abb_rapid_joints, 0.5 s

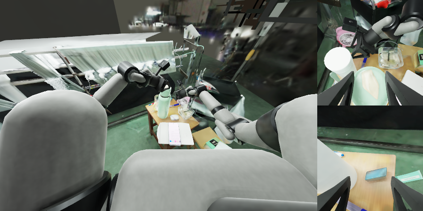R joints -24 20 -17 -87 21 46 -31, 659 -90 74, 51 59 -63, 63 -75 -19, 56. L joints -26 40 -20 -136 50 63 -12, 515 0 268, 45 -70 -55, -84 -54 0, 44. Torso joints 300. Base. Camera 63 57 556, 70 -2 -71, -1 -100 2
T_ROB_R: MoveAbsJ [-24.1,20.5,-17.5,-86.8,20.7,46.0,-31.3], vmax, fine, tool0;
T_ROB_R: g_MoveTo 56.0;
T_ROB_L: MoveAbsJ [-26.3,40.0,-19.6,-136.1,50.0,62.7,-11.5], vmax, fine, tool0;
T_ROB_L: g_MoveTo 43.7;
Set_torso [300.0];
Set_base [0.0,0.0,0.0];

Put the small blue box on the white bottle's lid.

T_ROB_R: MoveAbsJ [-27.5,12.5,-17.8,-70.2,13.7,37.0,-34.6], vmax, fine, tool0;
T_ROB_R: g_MoveTo 57.2;
T_ROB_L: MoveAbsJ [-28.4,40.1,-14.8,-137.1,56.5,66.7,-10.5], vmax, fine, tool0;
T_ROB_L: g_MoveTo 44.9;
